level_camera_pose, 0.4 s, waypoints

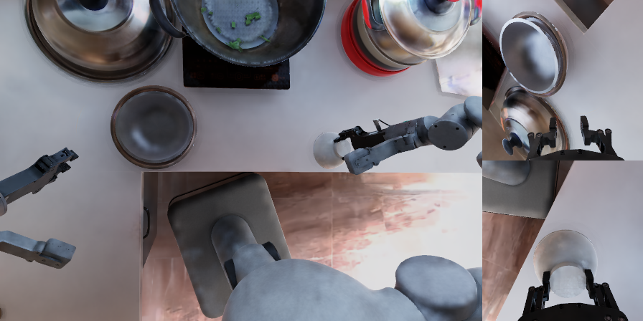R 405 657 36, -27 96 -12, -49 -3 87, 45. L -231 593 -2, 41 82 40, -59 58 -57, 31. Camera 766, 19 98 0, 98 -19 0
R601664259473596488451497587045 L442648250541582540441558443031

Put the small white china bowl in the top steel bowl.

R574648256420558483463477590000 L442648249541582540441558443032
